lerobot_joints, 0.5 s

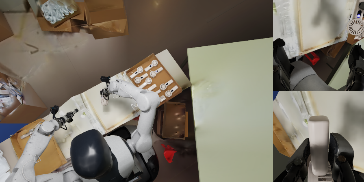R joints -126 60 110 -101 100 6 27, 462 -129 180, 24 56 -79, -26 -75 -61, 29. L joints 105 64 -101 -117 -103 -4 -30, 399 122 266, 23 -57 -79, 14 -78 61, 95. Camera 102 -268 1490, 19 -9 -98, -47 -88 -1
{"right_j1.pos": -125.9, "right_j2.pos": 60.0, "right_j3.pos": 109.9, "right_j4.pos": -101.3, "right_j5.pos": 99.7, "right_j6.pos": 5.7, "right_j7.pos": 27.2, "right_grip.pos": 24, "left_j1.pos": 104.8, "left_j2.pos": 63.5, "left_j3.pos": -100.7, "left_j4.pos": -117.0, "left_j5.pos": -102.9, "left_j6.pos": -4.1, "left_j7.pos": -30.1, "left_grip.pos": 79}

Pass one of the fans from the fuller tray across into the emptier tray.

{"right_j1.pos": -138.7, "right_j2.pos": 73.0, "right_j3.pos": 120.4, "right_j4.pos": -89.1, "right_j5.pos": 99.4, "right_j6.pos": -4.2, "right_j7.pos": 29.1, "right_grip.pos": 0, "left_j1.pos": 112.4, "left_j2.pos": 65.2, "left_j3.pos": -108.0, "left_j4.pos": -118.6, "left_j5.pos": -107.7, "left_j6.pos": -7.7, "left_j7.pos": -23.5, "left_grip.pos": 74}
